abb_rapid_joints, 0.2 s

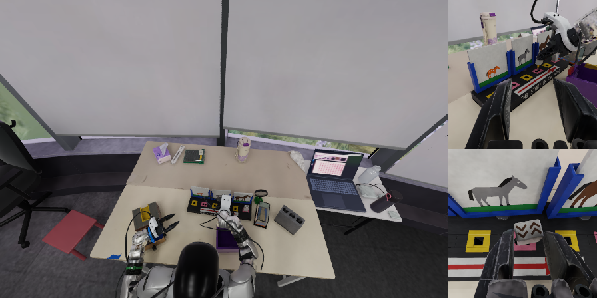R joints -48 -22 24 -4 80 52 -73, 382 -64 82, 77 -3 -64, -4 -100 0, 26. L joints 8 38 22 -17 -43 9 -58, 253 173 154, 64 -77 1, -77 -64 1, 39. Camera -56 -62 1019, 67 3 -74, 8 -100 3
T_ROB_R: MoveAbsJ [-47.7,-21.7,24.3,-4.4,80.3,51.5,-72.7], vmax, fine, tool0;
T_ROB_R: g_MoveTo 26.0;
T_ROB_L: MoveAbsJ [8.3,38.5,21.6,-17.0,-42.7,9.2,-57.6], vmax, fine, tool0;
T_ROB_L: g_MoveTo 39.2;

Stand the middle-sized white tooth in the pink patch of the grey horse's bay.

T_ROB_R: MoveAbsJ [-47.8,-21.0,25.3,-2.1,78.3,50.1,-70.1], vmax, fine, tool0;
T_ROB_R: g_MoveTo 0.0;
T_ROB_L: g_MoveTo 39.3;
